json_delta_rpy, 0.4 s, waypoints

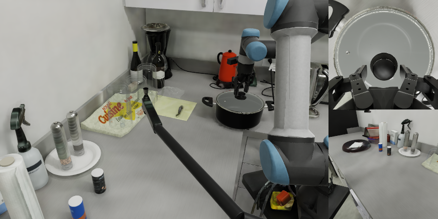R 302 -578 163, 0 0 -100, -62 -79 0, 60. Camera 274 667 754, 28 -81 -51, -94 -33 0

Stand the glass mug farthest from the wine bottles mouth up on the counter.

{"arm": {"position": {"x": -1.1, "y": -0.2, "z": 39.3}, "rotation": {"roll": 0.1, "pitch": 0.2, "yaw": -0.1}}}
